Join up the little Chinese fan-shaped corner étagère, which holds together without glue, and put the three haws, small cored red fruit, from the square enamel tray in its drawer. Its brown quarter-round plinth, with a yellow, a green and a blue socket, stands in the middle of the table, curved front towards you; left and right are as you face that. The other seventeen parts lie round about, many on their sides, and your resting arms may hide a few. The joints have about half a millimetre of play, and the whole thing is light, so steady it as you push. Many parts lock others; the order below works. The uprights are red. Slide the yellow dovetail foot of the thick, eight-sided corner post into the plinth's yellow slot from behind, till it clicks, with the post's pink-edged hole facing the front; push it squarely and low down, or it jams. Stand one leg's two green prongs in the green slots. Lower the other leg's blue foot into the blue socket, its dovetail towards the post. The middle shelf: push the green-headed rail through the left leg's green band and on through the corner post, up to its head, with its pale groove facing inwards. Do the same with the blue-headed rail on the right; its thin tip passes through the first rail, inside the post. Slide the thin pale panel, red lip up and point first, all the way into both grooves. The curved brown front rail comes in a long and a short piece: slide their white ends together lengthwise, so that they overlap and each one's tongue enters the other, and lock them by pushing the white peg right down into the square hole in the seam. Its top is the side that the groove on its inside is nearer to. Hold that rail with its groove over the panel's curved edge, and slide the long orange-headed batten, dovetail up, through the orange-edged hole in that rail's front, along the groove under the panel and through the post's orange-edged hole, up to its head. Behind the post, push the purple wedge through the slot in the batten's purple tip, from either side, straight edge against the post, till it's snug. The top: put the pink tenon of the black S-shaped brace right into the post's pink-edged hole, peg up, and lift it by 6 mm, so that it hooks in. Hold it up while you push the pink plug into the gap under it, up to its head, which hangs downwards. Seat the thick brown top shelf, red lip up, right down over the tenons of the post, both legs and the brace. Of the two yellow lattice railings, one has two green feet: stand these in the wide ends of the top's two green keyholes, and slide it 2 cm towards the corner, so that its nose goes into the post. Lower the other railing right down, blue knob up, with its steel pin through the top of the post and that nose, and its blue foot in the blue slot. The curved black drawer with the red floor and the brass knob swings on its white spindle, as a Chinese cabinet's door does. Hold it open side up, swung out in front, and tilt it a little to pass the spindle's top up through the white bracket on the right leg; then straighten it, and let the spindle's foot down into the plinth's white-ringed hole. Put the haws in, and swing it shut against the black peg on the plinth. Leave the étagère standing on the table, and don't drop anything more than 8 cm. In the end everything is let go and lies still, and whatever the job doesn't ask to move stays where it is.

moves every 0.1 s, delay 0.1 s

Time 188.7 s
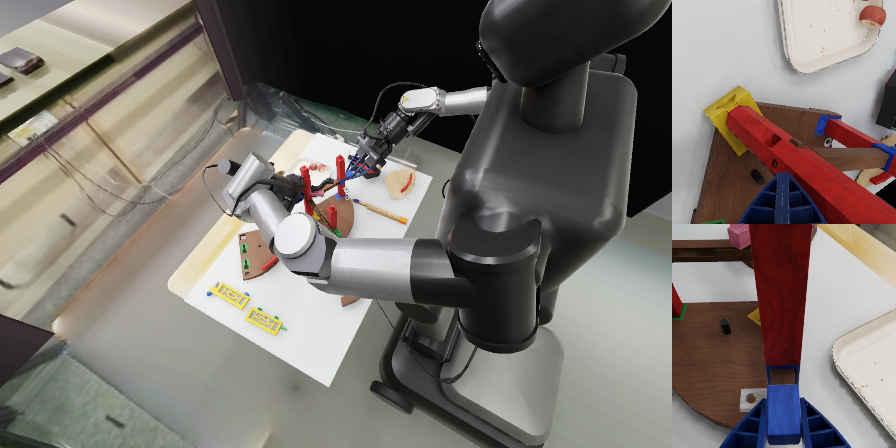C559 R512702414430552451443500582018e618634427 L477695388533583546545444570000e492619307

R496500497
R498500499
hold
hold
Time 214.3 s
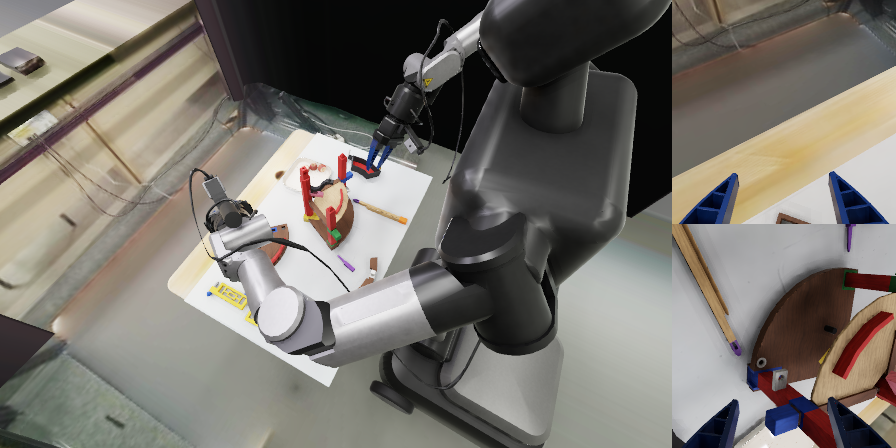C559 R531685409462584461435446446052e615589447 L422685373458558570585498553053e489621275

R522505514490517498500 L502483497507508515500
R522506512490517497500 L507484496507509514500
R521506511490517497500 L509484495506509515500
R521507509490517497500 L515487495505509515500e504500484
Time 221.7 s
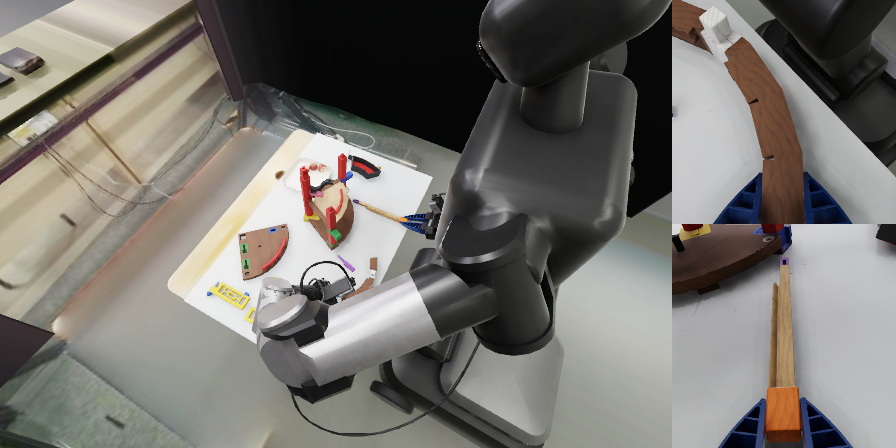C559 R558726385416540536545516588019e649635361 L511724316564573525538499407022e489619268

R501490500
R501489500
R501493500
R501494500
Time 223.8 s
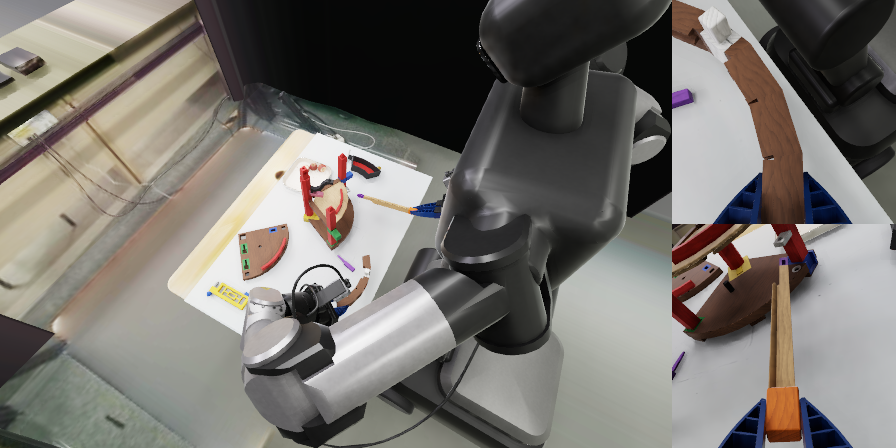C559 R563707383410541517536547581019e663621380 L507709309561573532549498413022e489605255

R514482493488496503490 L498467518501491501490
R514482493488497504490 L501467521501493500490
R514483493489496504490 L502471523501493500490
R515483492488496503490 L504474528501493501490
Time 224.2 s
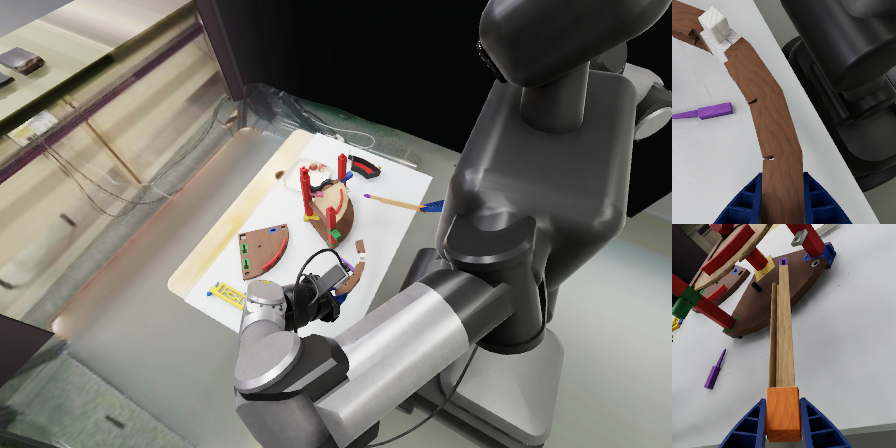C559 R569700380408538506530562572019e665614391 L506697315556573540560498420022e489596250

R515483492489496503490 L506476528501494501490
R515483491489496504490 L508478528501495500490
R515484492488496504490 L509480530500495500490
R516486493488497503490 L509482530500495501490
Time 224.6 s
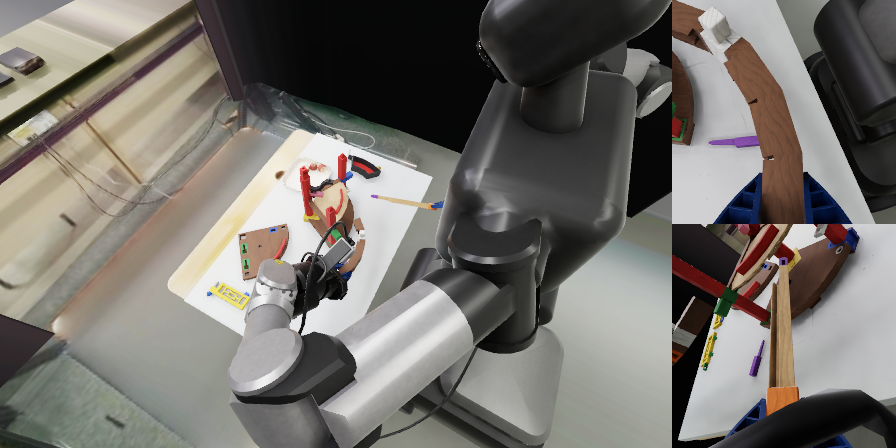C559 R575693377406533496523575562019e665609401 L509688326551573545568498427022e489591250

R514486493488497503490 L511483531501495501490e497497506
R514486492488496503490 L513485532501495500490e496499508
R513487493489496504490 L513485533502496500490
R512488493489496504490 L514487533501496501490
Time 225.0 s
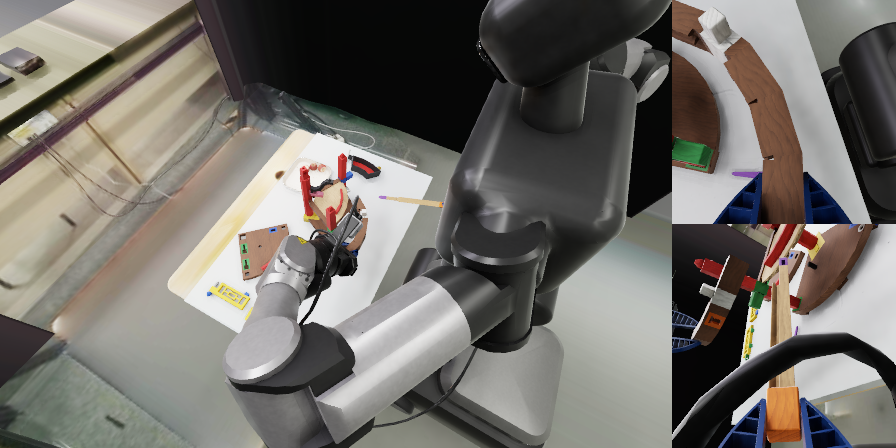C559 R581687374405526486517586548019e663606408 L513682339547573550574498433022e487589254

R510489494488496503490 L514490532500495501490
R509490495489497503490 L516490532501496501490
R507490495488497504490 L514493528501497501490e493497522
R505490494487496504490 L512496523500497501490e495499519
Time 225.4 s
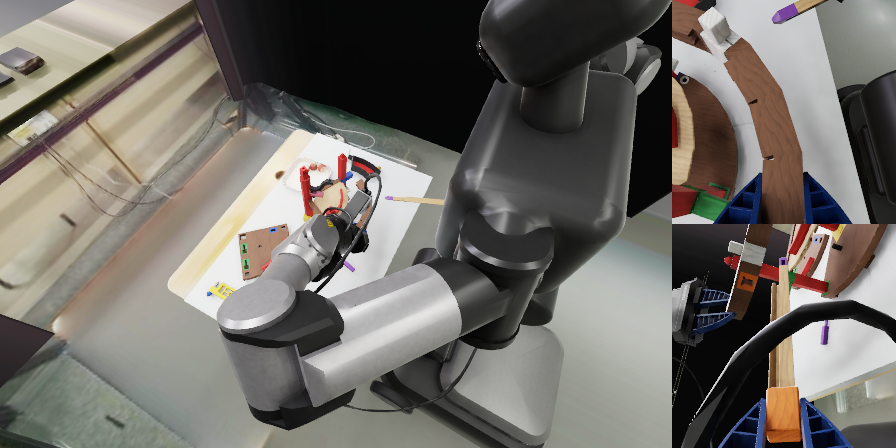C559 R584682371404518478511594532019e661607412 L519679352542573554580498440022e484586262

R503493496489496503490 L510496519501498500490
R499493497487496504490 L506497510
R496493497484496505490 L501499502
R492495498486496505490 L500499500
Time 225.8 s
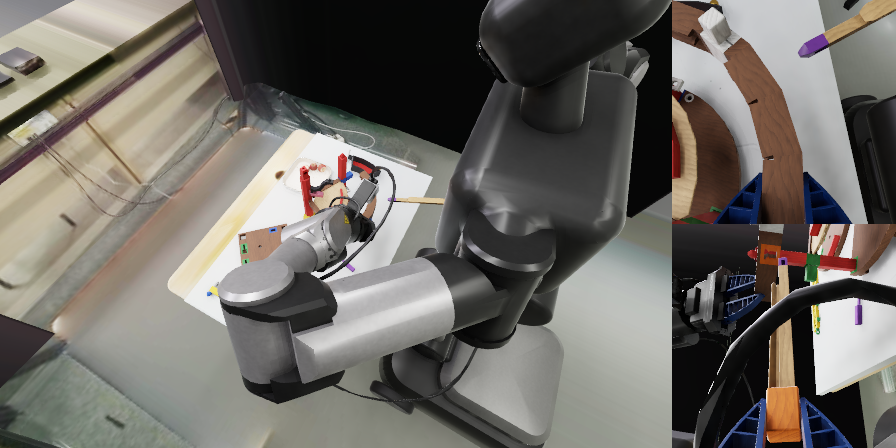C559 R585678370405508471504599513019e658610414 L522678358541572555582498442022e483587267

R491498499490497504490
R493499500494498503490 Le501508493
R494500499 L499498501e502510492
R494500500e503500496
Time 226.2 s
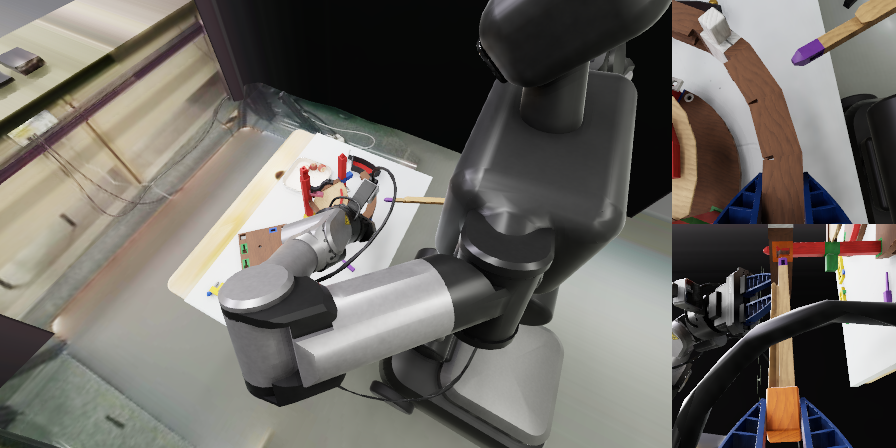C559 R582677370406500467500600500019e655615415 L522678358541573555581498442022e483588267

R494500500e504499496
R493499501
R493499500
R496499500
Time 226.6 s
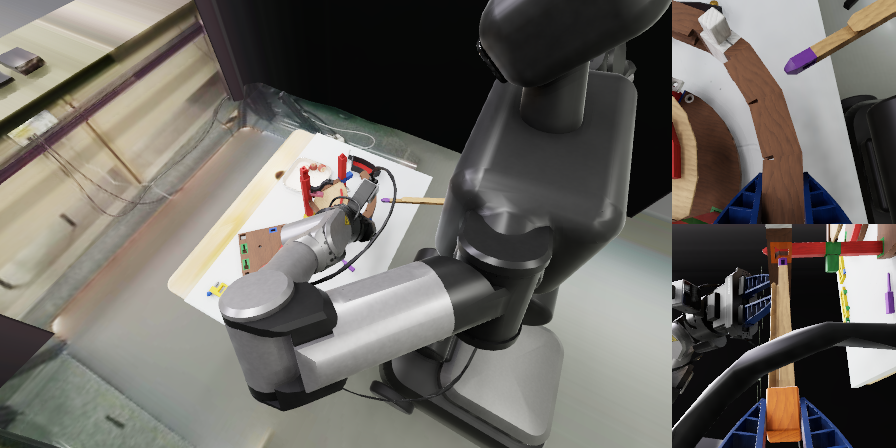C559 R580677369406499467500600500019e655616414 L522678358541573555581498442022e483589265

R498499501 Le501504497
Le501504497
hold
hold
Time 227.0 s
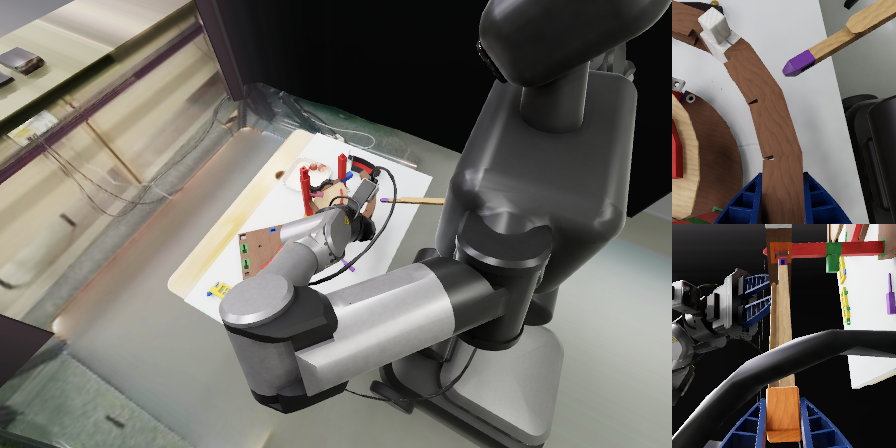C559 R580677369406499467499600500019e655616414 L522677358541573555581499442022e483590265

hold
R497499500500501499490
R496499500
R497499500
R497499501499500499490
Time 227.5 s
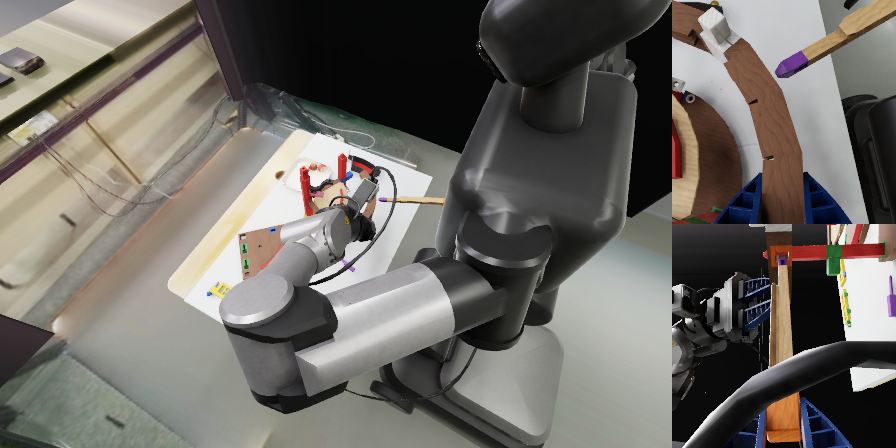C559 R579677370405500467500600499019e656615414 L522677358541573555581499442022e483590265

R495499501
R493500500
R494500500
R494500501
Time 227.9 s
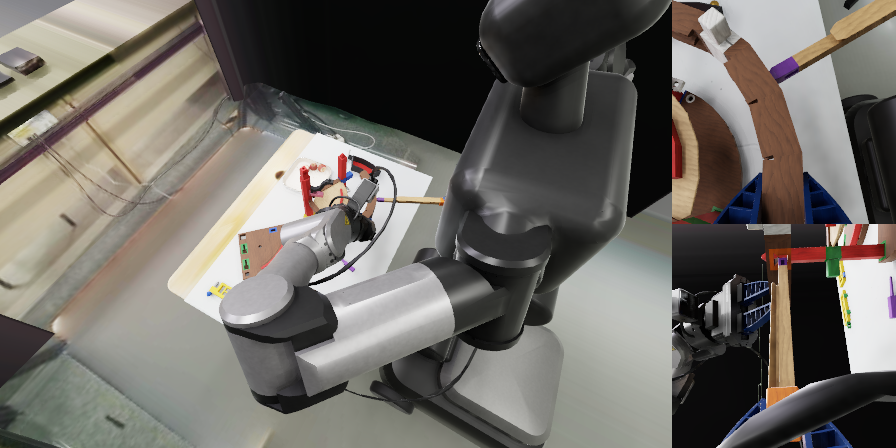C559 R576677370405500468501600498019e655615415 L522677358541573555581499442022e483590265

R493500501
R493500501
R496500501
R498500501 L502500500
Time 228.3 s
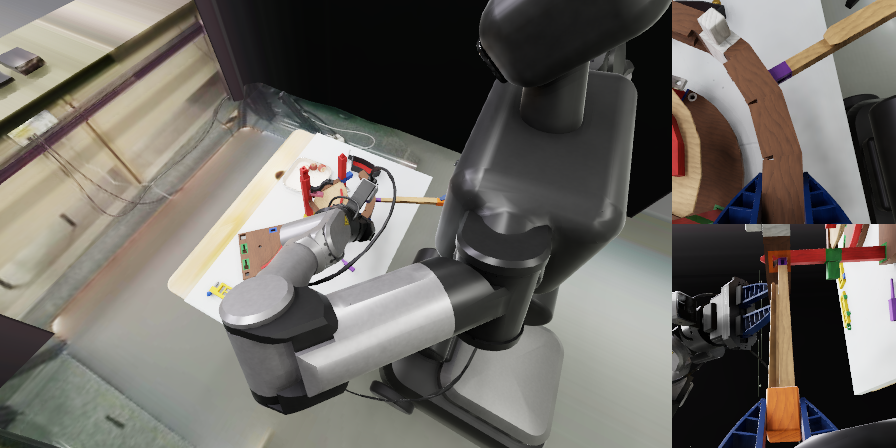C559 R575677370405501467501600498019e655615415 L521678358540573556582499442022e483590265

L502500500
L502500500
L502500500
hold
hold
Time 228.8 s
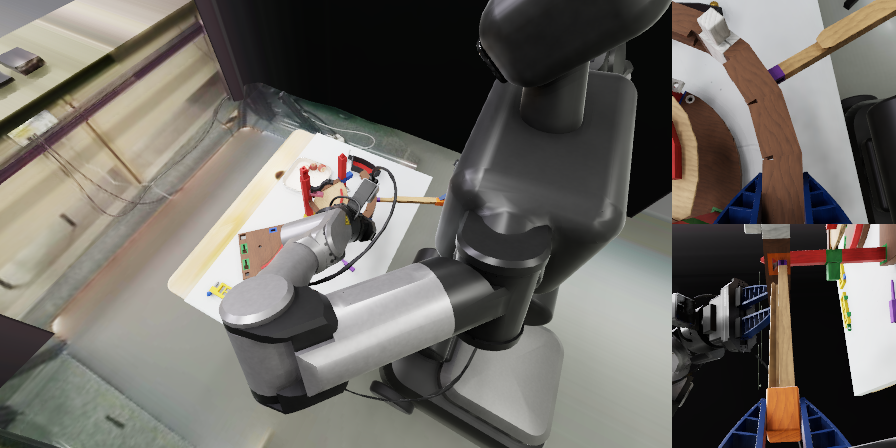C559 R574677370405501467501600498019e654616415 L522677358541573555581499442022e483590265

hold
R492500500
R486500501
R485499501
R492499501
R493499500
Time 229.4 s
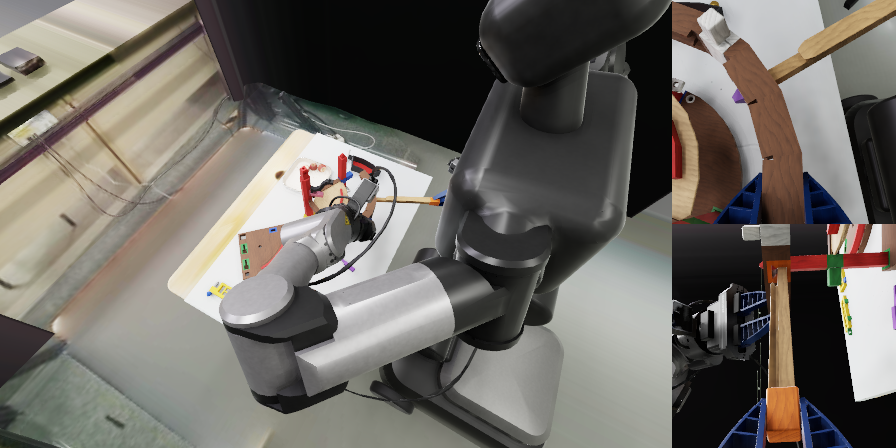C559 R570677370405501467501600499019e654616416 L522677358541573555581499442022e483590265

R493500500
R492500500
R493500500
R493499501
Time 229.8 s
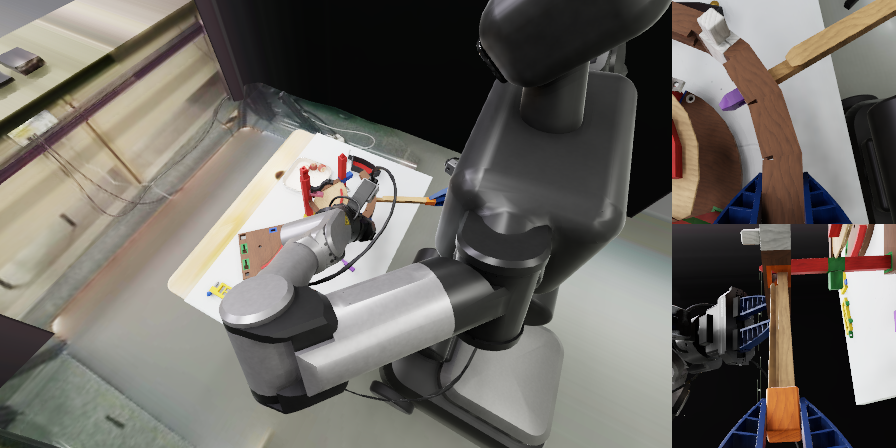C559 R567677371405501467501600499019e653617416 L522677358541573555581499442022e483590265

R492499501
R495499500
R498499500
hold
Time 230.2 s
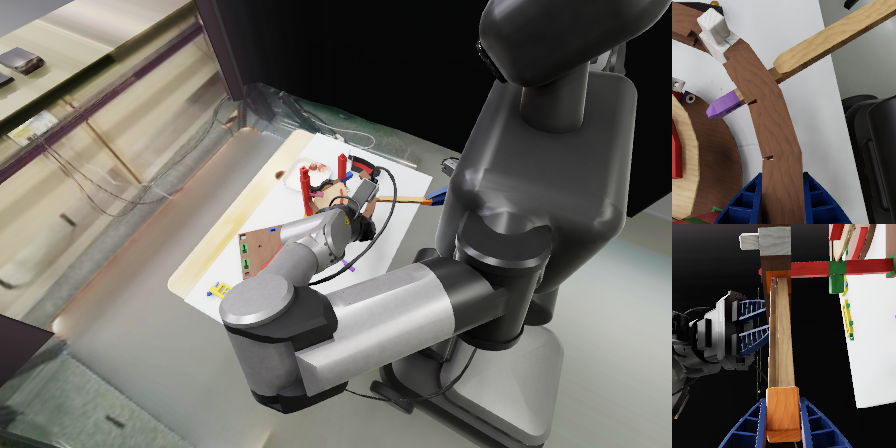C559 R565677371405501467501600499019e652618417 L522677358541573555581499442022e483590265

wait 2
R497500500500500499490
R494500500
R494501501
R494501501
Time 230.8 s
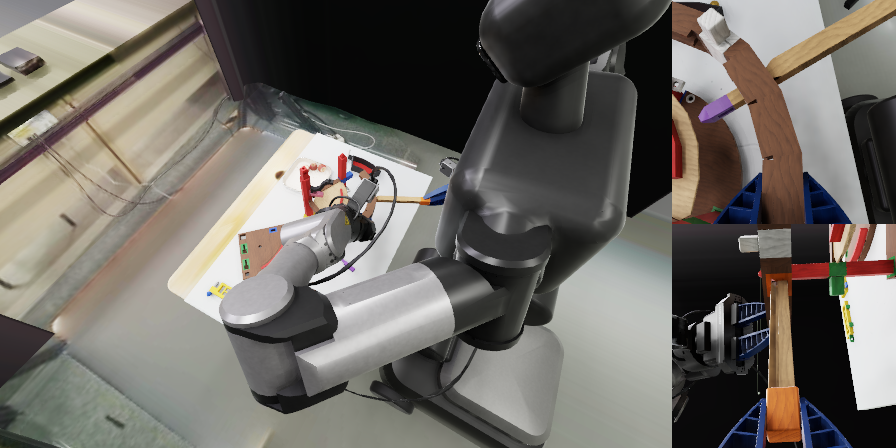C559 R563677371405501468502600498019e652618417 L522677358541573555581499442022e483590265

R494501500
R494501500
R494501500
R494501500
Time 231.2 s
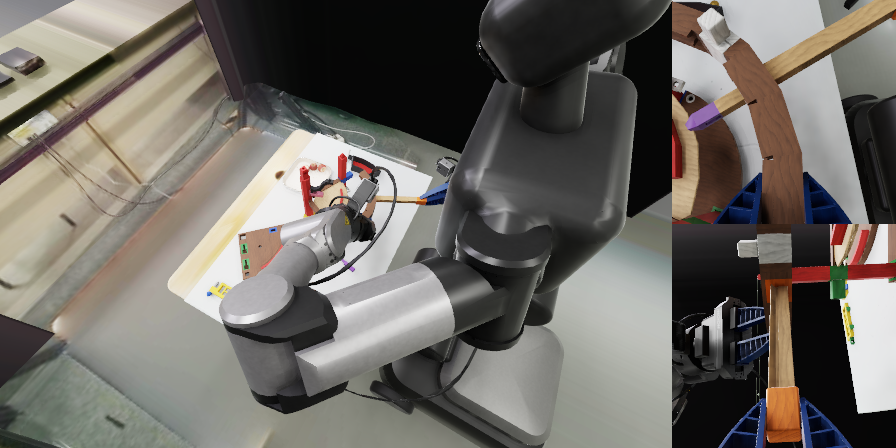C559 R561677371405501467502600498019e651618417 L522677358541573555581499442022e483590265

R497501500
hold
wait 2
R494501500
R490501501
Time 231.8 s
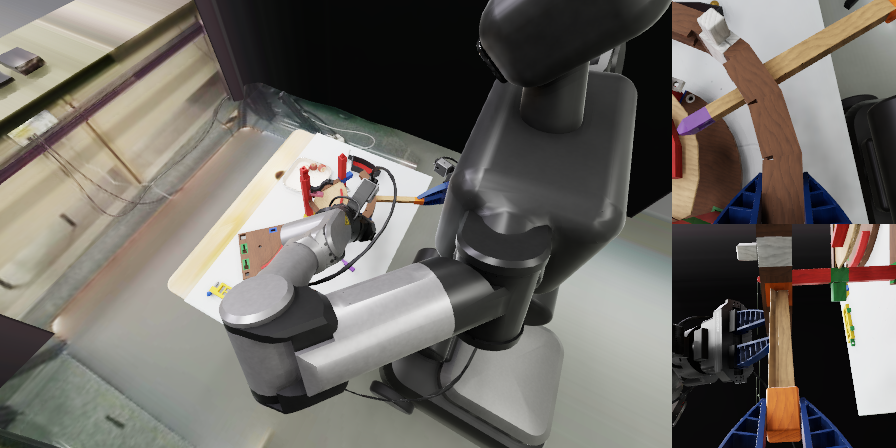C559 R559677371405501467502600498019e651619417 L522678358541573555581499442022e483590265

R489501501
R494500500
R495500500
R494501500
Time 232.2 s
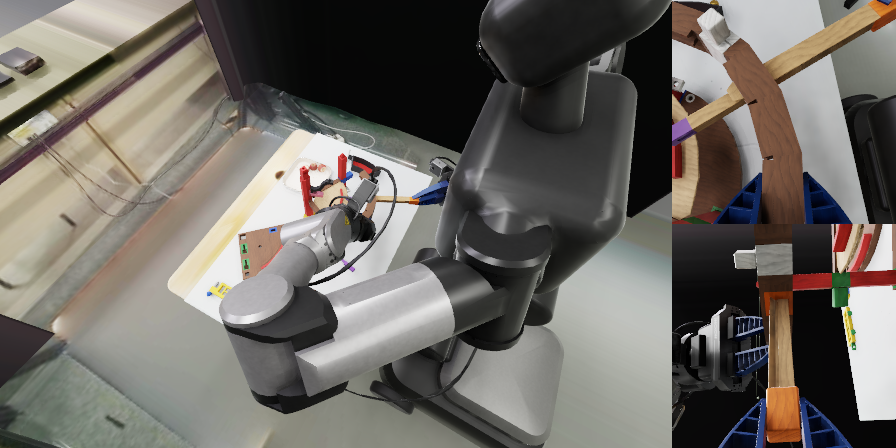C559 R556677372405501467502600498019e650620418 L522678358541573555581499442022e483590265

R493501501
R493501500
R493501500
R496500500
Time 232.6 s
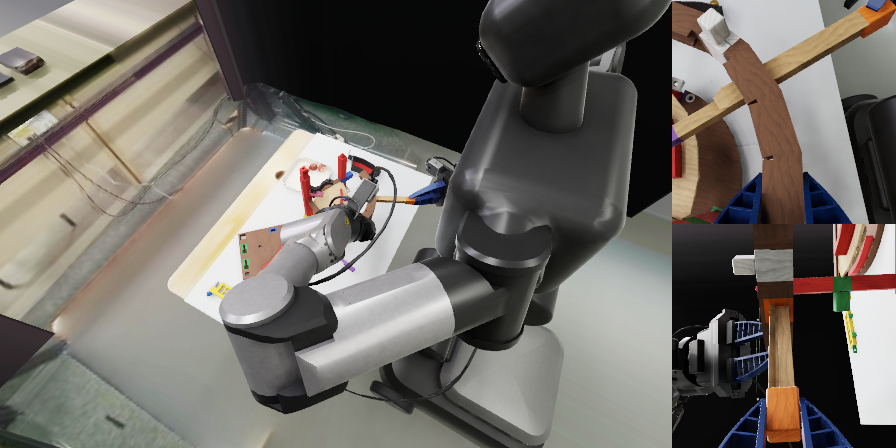C559 R553677372405501467502600498019e649621418 L522678358541573555581499442022e483590265

hold
hold
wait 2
R494501501
R490501501
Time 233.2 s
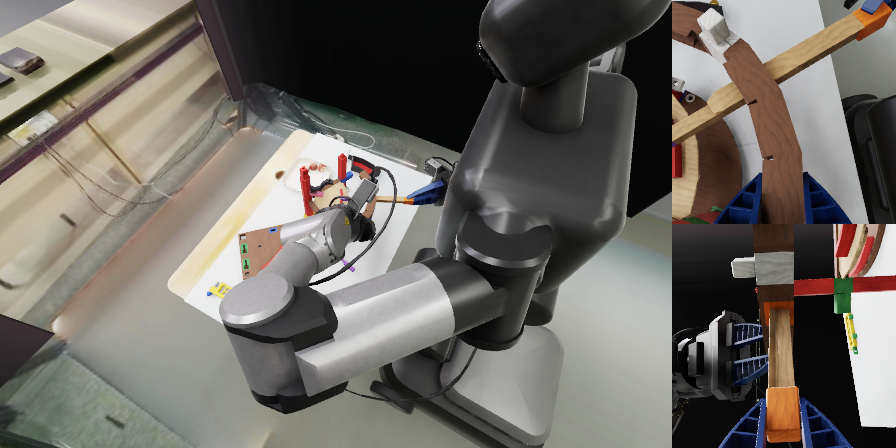C559 R552677372405501467502600498019e649621418 L522678358541573555581499442022e483590265

R488501501
R493501500
R494501500
R494501500
